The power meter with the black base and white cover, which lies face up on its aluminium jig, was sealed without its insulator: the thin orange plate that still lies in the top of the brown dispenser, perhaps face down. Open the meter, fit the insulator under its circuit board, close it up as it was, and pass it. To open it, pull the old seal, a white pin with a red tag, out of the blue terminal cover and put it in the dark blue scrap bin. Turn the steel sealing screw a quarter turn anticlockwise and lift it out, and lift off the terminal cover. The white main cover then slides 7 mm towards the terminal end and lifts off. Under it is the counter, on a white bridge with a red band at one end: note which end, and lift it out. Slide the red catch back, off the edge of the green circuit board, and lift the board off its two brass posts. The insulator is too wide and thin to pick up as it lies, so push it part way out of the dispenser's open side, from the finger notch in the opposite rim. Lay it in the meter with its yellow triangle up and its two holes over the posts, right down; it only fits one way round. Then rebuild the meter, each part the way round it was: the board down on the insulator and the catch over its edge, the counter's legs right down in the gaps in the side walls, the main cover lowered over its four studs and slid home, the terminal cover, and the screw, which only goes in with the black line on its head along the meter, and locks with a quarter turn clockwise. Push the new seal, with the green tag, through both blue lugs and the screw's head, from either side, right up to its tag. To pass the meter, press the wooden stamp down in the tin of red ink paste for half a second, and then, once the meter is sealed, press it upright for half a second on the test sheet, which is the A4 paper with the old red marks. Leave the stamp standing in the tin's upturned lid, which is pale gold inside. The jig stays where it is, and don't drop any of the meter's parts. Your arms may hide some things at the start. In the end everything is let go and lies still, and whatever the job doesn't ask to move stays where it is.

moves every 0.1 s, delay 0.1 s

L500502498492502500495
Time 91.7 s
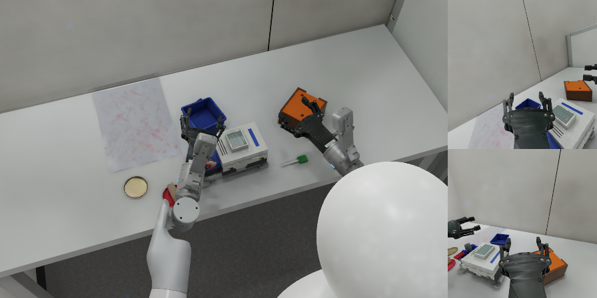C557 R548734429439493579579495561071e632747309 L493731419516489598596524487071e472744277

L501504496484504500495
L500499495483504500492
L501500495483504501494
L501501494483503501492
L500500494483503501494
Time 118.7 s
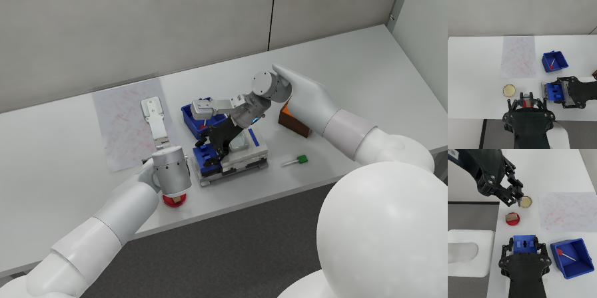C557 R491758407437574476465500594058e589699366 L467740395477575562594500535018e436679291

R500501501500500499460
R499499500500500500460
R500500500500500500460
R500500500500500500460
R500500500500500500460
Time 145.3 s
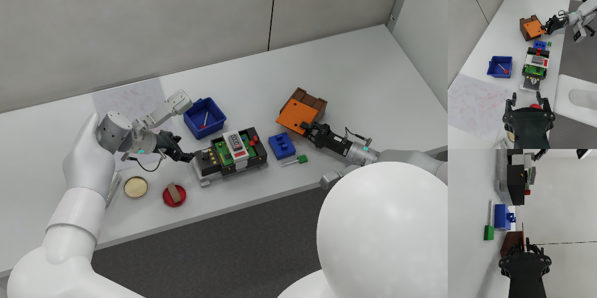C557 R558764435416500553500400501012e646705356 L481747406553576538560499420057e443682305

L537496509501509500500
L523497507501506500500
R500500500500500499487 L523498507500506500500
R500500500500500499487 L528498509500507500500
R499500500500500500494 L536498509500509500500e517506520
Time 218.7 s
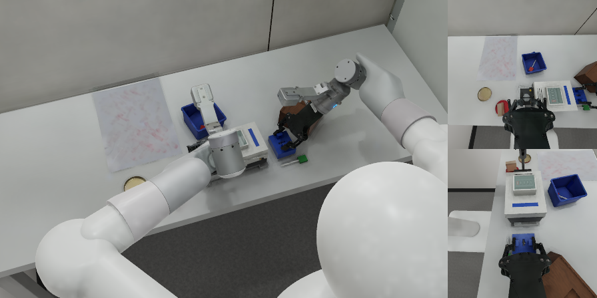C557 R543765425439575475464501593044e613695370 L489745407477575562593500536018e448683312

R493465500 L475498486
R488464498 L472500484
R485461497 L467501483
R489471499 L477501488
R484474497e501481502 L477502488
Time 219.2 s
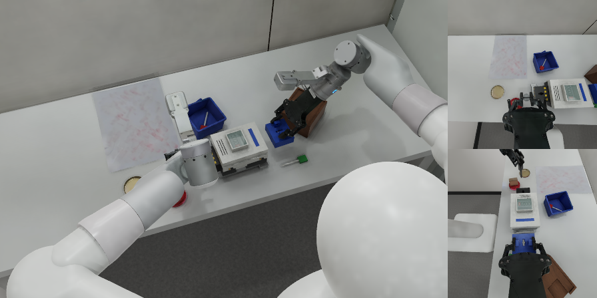C557 R539750424439575475464501593044e618686371 L477744401477575561593500536018e440682301

R478473494e498480502 L474502485
R476470493 L466503482
R481478494 L477502487
R477483493 L490502494
R470484491 L498502498
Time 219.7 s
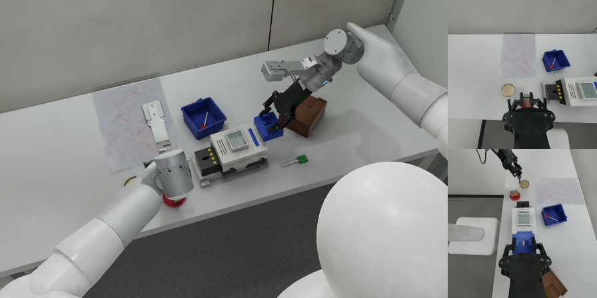C557 R530740421439575476465501594044e616680372 L467744395477575561593500536018e436681292

R463481487 L499502498
R474486491 L499502498
R473491491 L499502498
R468494490e483492500 L499502498
R461494486e479492500 L499501499
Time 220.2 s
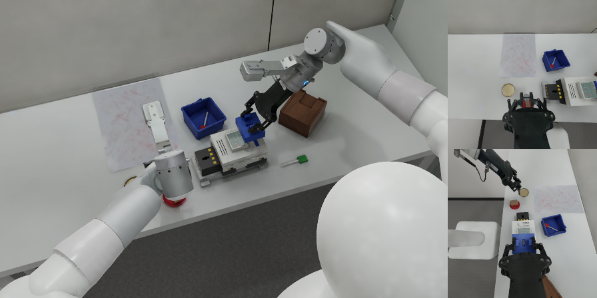C557 R515735416438574475464501593044e610678372 L467744395477575561593500536018e436681292

R475497492
R475501491
R470505491
R463508486
R474505490
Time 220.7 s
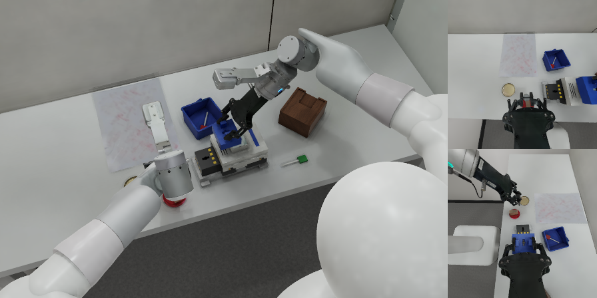C557 R501738411439575476464500593044e601678371 L467744395477575561593500536018e436681292

R479511492
R480517494
R480519491
R484515494
R489511496
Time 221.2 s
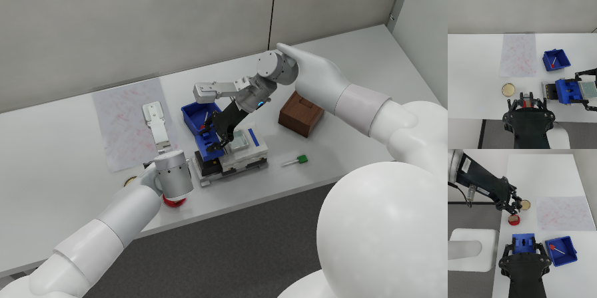C557 R492745408438575476464501593044e593682370 L467744395477575561593500536018e436681292

R493510497
R497510499
R499509500 Le500495500
R499507500 Le500495500
R498507500
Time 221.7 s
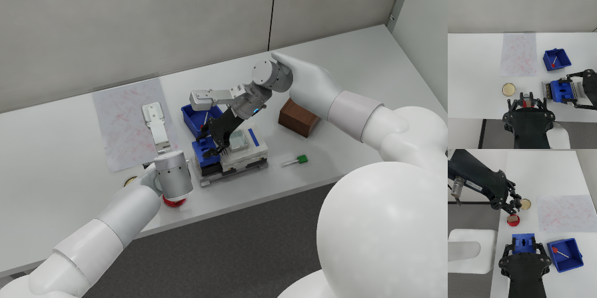C557 R491750407438575476464501593044e590685369 L466744395476576561593500536018e436680292

R498507499
R498507499
R498504499
R498502499
hold
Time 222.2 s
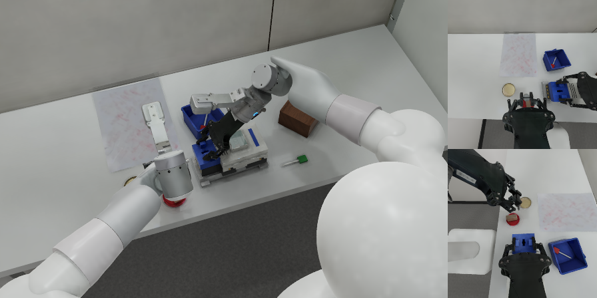C557 R491753407438575476464501593044e589687369 L467744395477576561593500536018e436680292

hold
R498499500
R498499500
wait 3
R501501500
R502502500
R502505500
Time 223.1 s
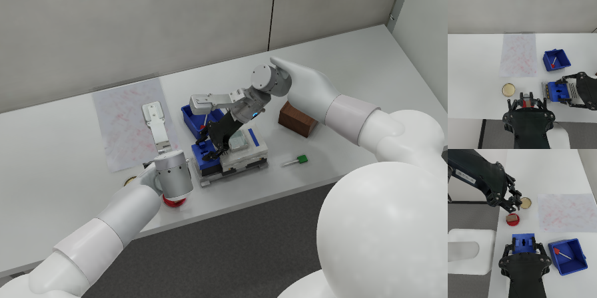C557 R491753407438575475464501593044e589687369 L467744395477576561593500536018e436680292

R502507501
R501508501
R501508501
R500508500
R500509500
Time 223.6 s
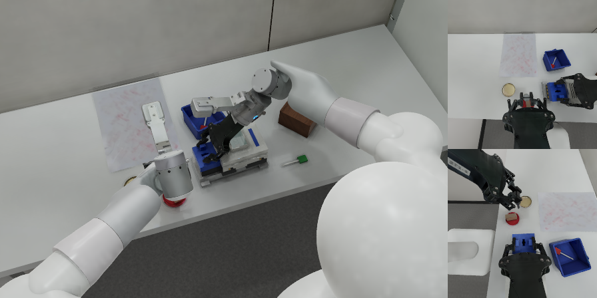C557 R491756407438575476464500593044e589688368 L467744395477576561593500536018e436680292

R500505500
R501502500
hold
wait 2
R502501500
R502501500500501500514
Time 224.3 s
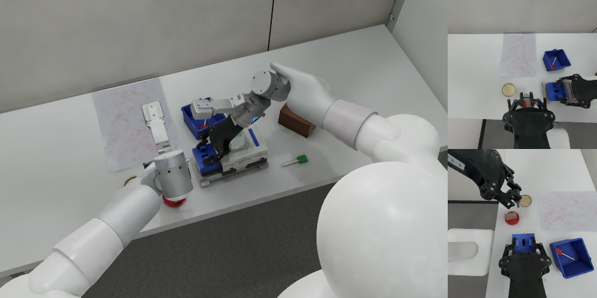C557 R491758407438574476464500593044e588689368 L467744395477576561593500536018e436680292

R502501501500501500514
R501501501500501500513
hold
hold
hold
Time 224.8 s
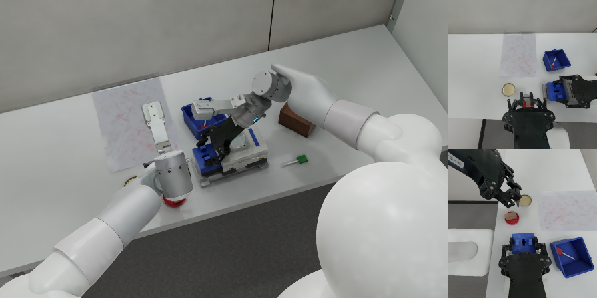C557 R491758407438575476465500594057e589689369 L467744395477576561593500536018e436680292

hold
R500491500
R499483499
R506472502501500500495
R515468503501500500495
R515473505
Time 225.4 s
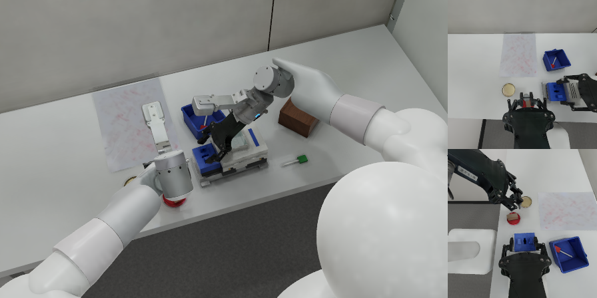C557 R494750407438575477465501594053e595685370 L467744395477576561593500536018e436680292

R521484504500500500494
R530492503500500500494
R537494507
R525496505
R525501503501499500494 L507492503
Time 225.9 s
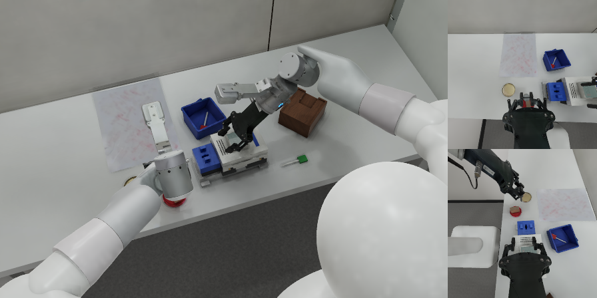C557 R507745410438575477466500594048e608681372 L467744395477576561593500536018e437679293

R530505502501499499494 L514483507
R538507506 L518476511
R525504504 L512483508
R525506504500500500495 L515483509
R529509503500500500495 L520480511499500500490
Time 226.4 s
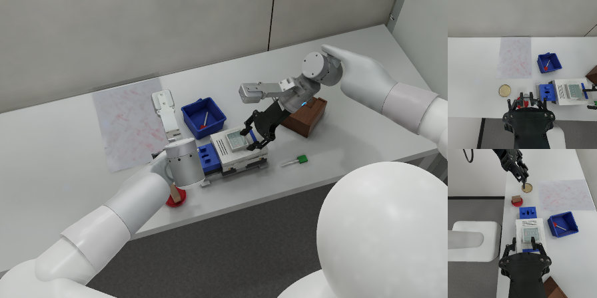C557 R521748411438575477465500594041e619681371 L473737398476576560593500536018e439677298

R537513505 L526474516
R525509502 L517481512
R524511502 L519491511
R528513502 L524497513
R536517504 L532497516499500500490
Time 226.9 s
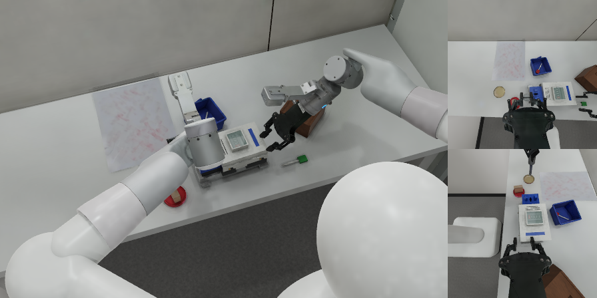C557 R536753413438576478466500594038e627682369 L485730405477576561593500536018e444675307

R524512503 L521498511
R523514502 L512513507
R527517503501500499500 L505528504
R532521505 L507538501
R522514503 L505528501
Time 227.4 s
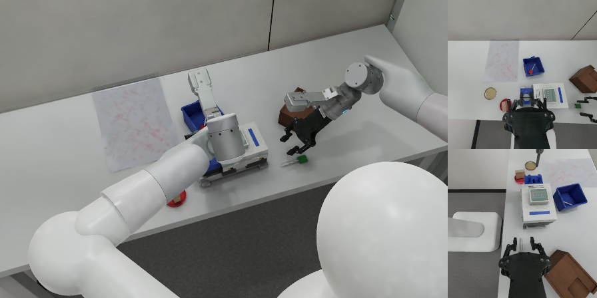C557 R549761415439576478466500594038e633685367 L492737409477576560593500536018e450677315

R516515501 L502515500
R513516501 L499507500
R513516501 L499505500
R510513502 L499504500
R508510501e497499501 L499503500
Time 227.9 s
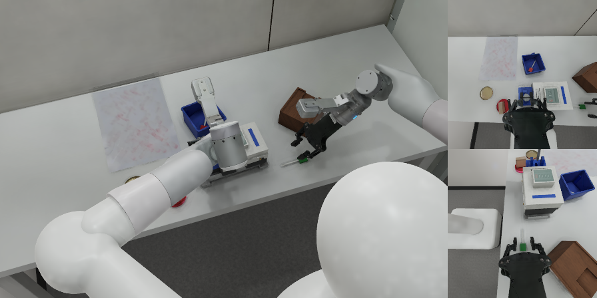C557 R555767416439576478466500594038e635687367 L493741409477577560593500536018e451679316

R506509500e497498502 L499503500
R504506501 L499503500
R503505502 L499503500
R503506501 L500503500
R503507500 L500503499
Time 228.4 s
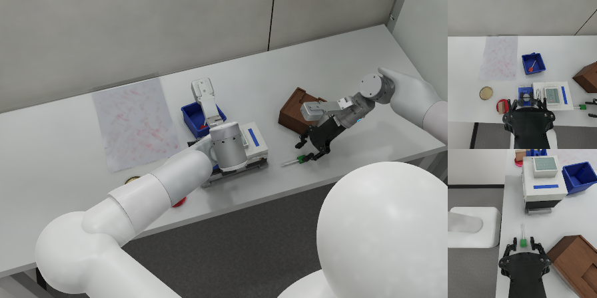C557 R558771417439576479467500594038e635687367 L493742409477577560593500536018e451680316

R502504499 L500502499
R500502499 L499502499
hold
hold
hold
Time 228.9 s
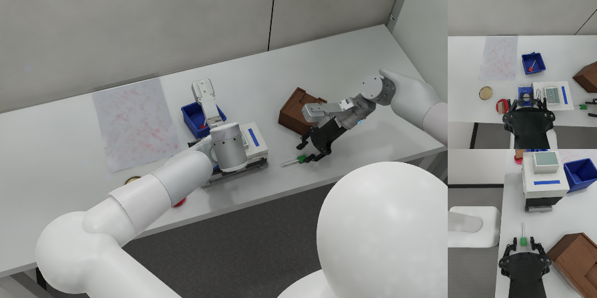C557 R559772417439576479467500594038e635688367 L493743409477577560593500536018e451680316

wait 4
L500501500
L499502500499500499490
L499504500
L499506500
L500507500
L500508500
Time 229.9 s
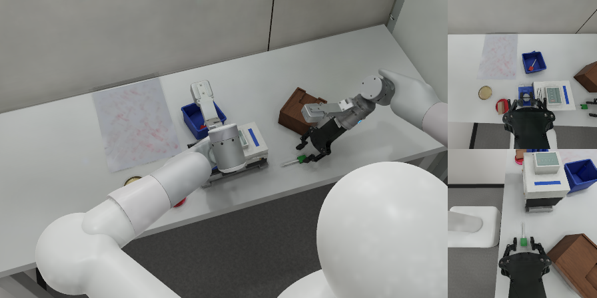C557 R559772417439576478466500594038e635688367 L493745408477577559593500536018e451681316

L500507500
L500507500
L501507501
L501507501
L501507500
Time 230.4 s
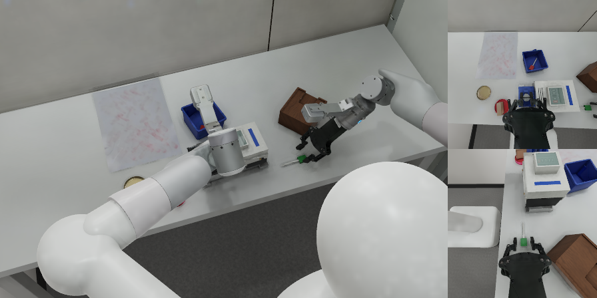C557 R559772417439576478466500594038e635688367 L492748409477577559593500536018e451682316

L500507500
L500508500
L500508500
L500508500
L500508500
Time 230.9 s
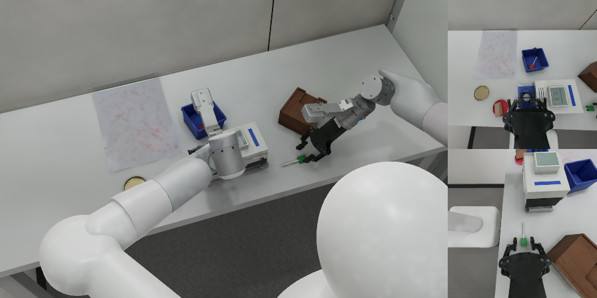C557 R559772417439576478466500594038e635688367 L493751409478577559593500536018e451684316

L500505500
L500502500
hold
hold
L500501500500508501490
L500501500500517501490
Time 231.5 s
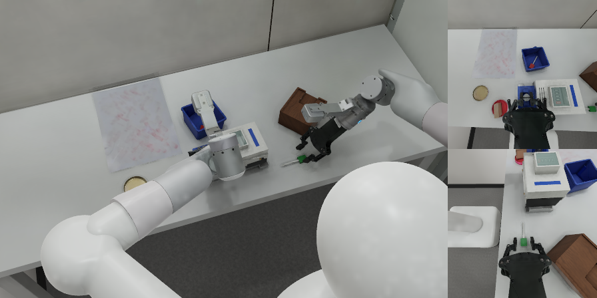C557 R559772417439576478466500594038e635688367 L493753409479577560595500532018e450684315

L500500499500520500490
L500500499500519499490
L500500499500519500490
L500499499500519500490
L500500499499519500490
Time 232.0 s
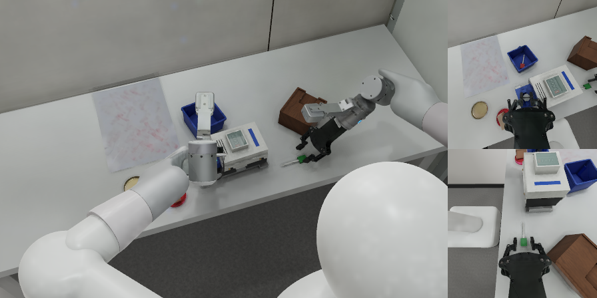C557 R559772417439576478466500594038e634688367 L493753409502577564600500496018e444681308

L499500499499519500490
R500505500500499499500e495497502 L499500499500515500490e495501492
R500509500e493499503 L499500499500509499490e496503494
R500509501 L499500500499506499490
R500507501 L499499500499506500490
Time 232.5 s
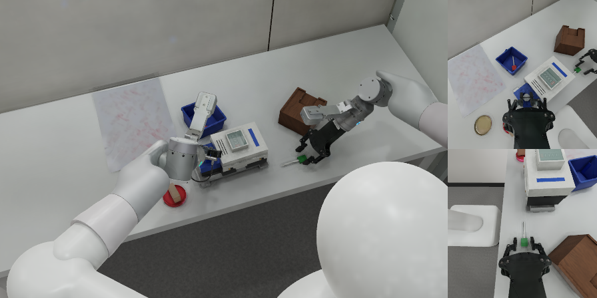C557 R559775416440577478465500594038e632688367 L493753408518577561596500472018e442680304

R500507500 L499499500500506500490
R500506500500499500500 L499500500500505500490
R500506500 L499500499500511500490
R500506500 L500499499500517500490
R500503500 L499499499499518500490
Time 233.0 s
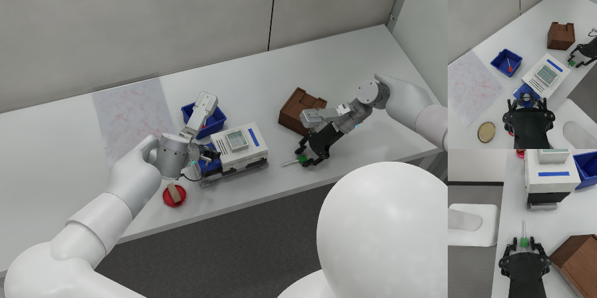C557 R559778416440577477464500593038e631690368 L493753408529577557589500455018e442679304

L500500500500519500490
L500500500500519500490
L499500500500519500490
L500499500500519501490
L500499500500519501490
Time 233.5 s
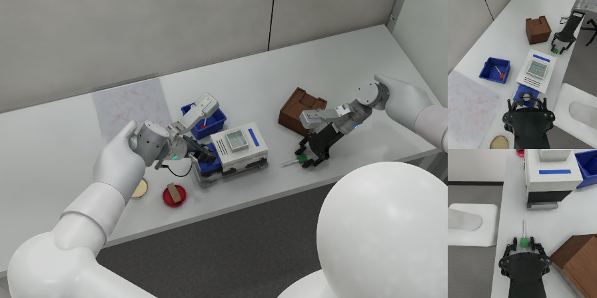C557 R559778416440577477464500593038e631690368 L494753407547577543568500426018e445676308

R500500501500501500462e497495502 L500500501499519500490
R500500501500501500462e497495502 L500500501499519500490e513506517
R501500500500499499474 L500500501500519500490e514509518
R499500500500499500481 L500500501500518500490
R499500500500500501481 L500500501500510500490
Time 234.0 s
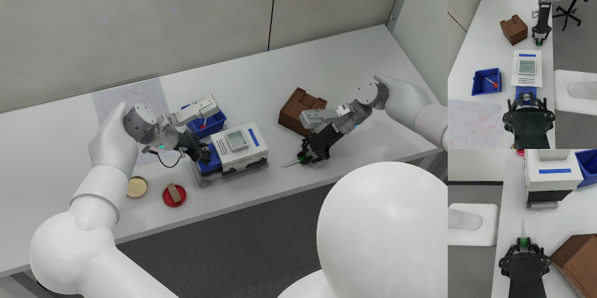C557 R559778416441577477464500593019e630689368 L493753407559577524538500407018e450678316

R500500500500501500481
hold
hold
hold
hold
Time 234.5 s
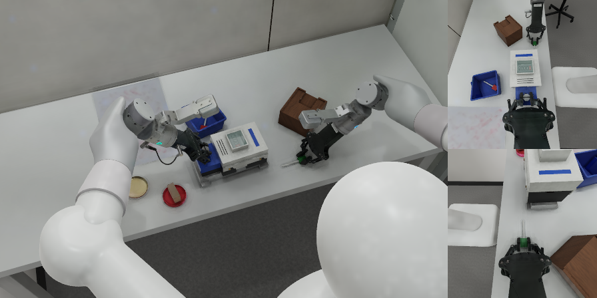C557 R559778416441577477465500594019e630689368 L493753407559577522536500407018e453678318

L500499500500500500516
L500499500500500500516
L500499500500500500515
L500500500500500500505
hold
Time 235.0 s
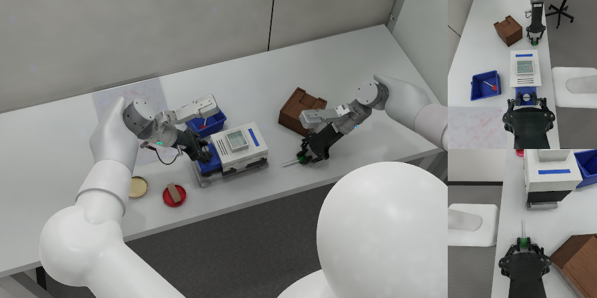C557 R559778416441577477465500594019e630689368 L493753407559577522536500407033e452678318

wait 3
L500492500
L500484500
L499482501501492500500
L499485501501484500500
L497487495500482500500
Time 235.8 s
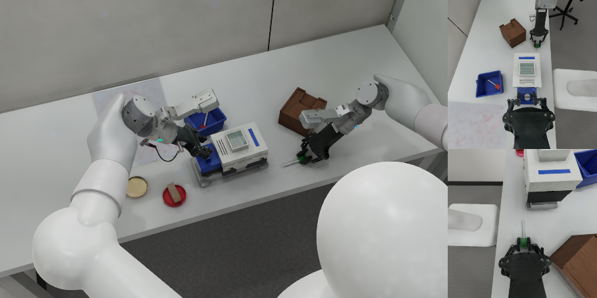C557 R559778416441577477465500594019e630689368 L493748408556577530547500412033e449675313

L496486493500482499500
L492489490501482499500
L490493488501482499500
L489498486500482499500
L488500486500482500500
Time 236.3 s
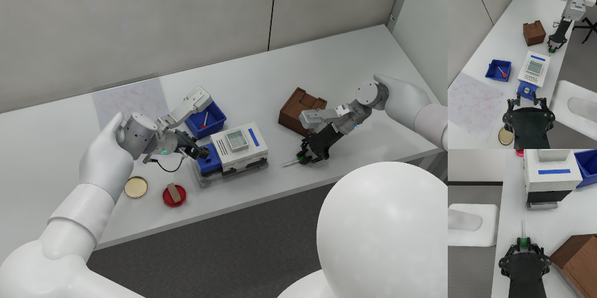C557 R559778416441577477465500594019e630689368 L488743404543577548574501433033e440674300

L488505485500482500500
L489507485500482499500e489515476
L489509485499482499500e491516479
L490510485500481499500
L491511486500482499500
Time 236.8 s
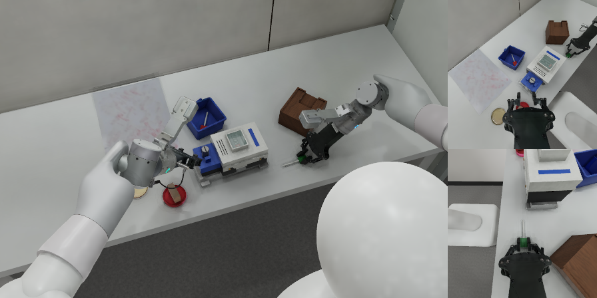C557 R559778416441577477465500594019e630689368 L481746398523576560593501463033e435679289

L492513486500482499500
L491513488500482499500
L492514488500482499500
L492514489500482500500
L493515489499482499500
